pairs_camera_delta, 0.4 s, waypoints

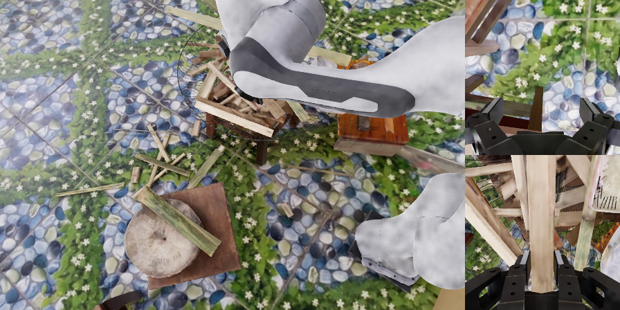R 81 -154 707, 23 36 90, 82 -57 2, 25. L -113 413 557, 3 41 91, 79 55 -27, 85. Camera 987, -2 -38 -92

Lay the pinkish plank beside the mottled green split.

R: position x=-87 y=+144 z=-55 rotation rx=+0.8 ry=-5.8 rz=-6.6 grip=-24
